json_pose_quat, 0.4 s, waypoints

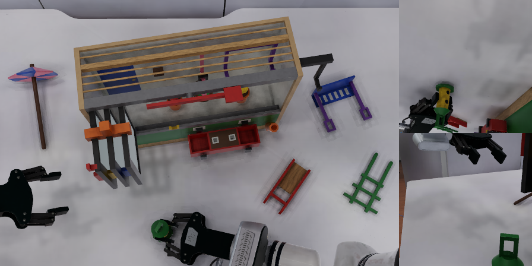R 228 68 33, 25 90 -35, 96 -27 -1, 23. L 281 240 142, 21 -84 -50, 95 30 -10, 54. Camera 156 4 868, 30 0 -96, -1 -100 0
{"right": {"position": [0.228, 0.068, 0.033], "rotation": [0.347, -0.655, -0.493, -0.454], "gripper": 0.023}, "left": {"position": [0.281, 0.240, 0.142], "rotation": [0.374, 0.494, 0.713, -0.329], "gripper": 0.054}}

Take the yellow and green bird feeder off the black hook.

{"right": {"position": [0.227, 0.070, 0.029], "rotation": [0.349, -0.655, -0.492, -0.455], "gripper": 0.012}, "left": {"position": [0.281, 0.239, 0.142]}}
